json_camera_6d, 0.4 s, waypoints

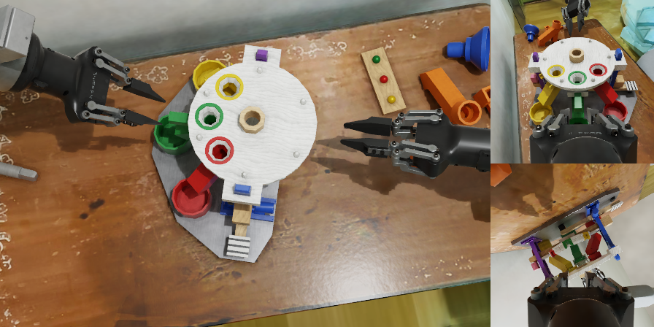R 136 -38 754, -96 -13 25, -26 74 -63, 27. L -116 -68 763, 71 23 66, -14 97 -20, 29. Camera 864, -2 -23 -97
{"right": {"position": [0.136, -0.038, 0.754], "rotation": [0.106, 0.665, 0.739, -0.260, 0.736, -0.625], "gripper": 0.027}, "left": {"position": [-0.116, -0.068, 0.763], "rotation": [0.689, -0.049, -0.723, -0.136, 0.971, -0.196], "gripper": 0.029}}

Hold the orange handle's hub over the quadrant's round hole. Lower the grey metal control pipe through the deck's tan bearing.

{"right": {"position": [0.173, -0.032, 0.761], "rotation": [-0.003, 0.847, 0.532, -0.362, 0.495, -0.790], "gripper": 0.045}, "left": {"position": [-0.121, -0.067, 0.759], "rotation": [0.815, 0.134, -0.563, -0.179, 0.983, -0.025], "gripper": 0.022}}
